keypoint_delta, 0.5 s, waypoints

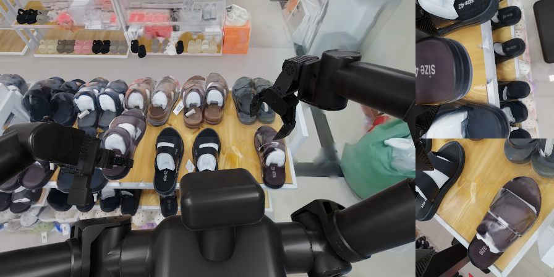R 180 637 408, -23 96 -16, 58 0 -82, 103. L -309 719 327, 4 95 32, -99 -1 13, 85. Camera 845, 0 86 51, 100 0 0

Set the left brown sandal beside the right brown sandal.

R367490494505501503503501502 L499499501530499497471499505
